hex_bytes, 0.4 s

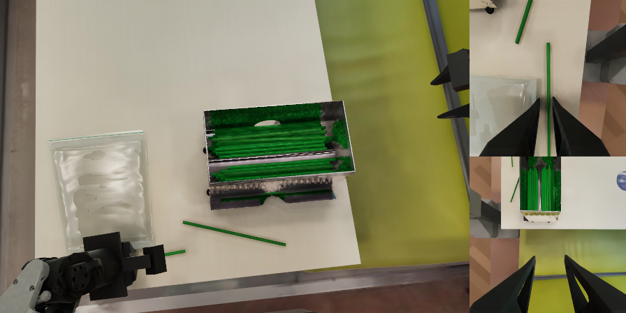R 337 590 261, -45 89 4, -10 -9 99, 48. L -144 830 42, 32 93 18, 17 14 -98, 21. Camera 844, 5 96 27, 100 -5 0

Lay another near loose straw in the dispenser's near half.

80080080080080080071180B8027FB809808819FFF
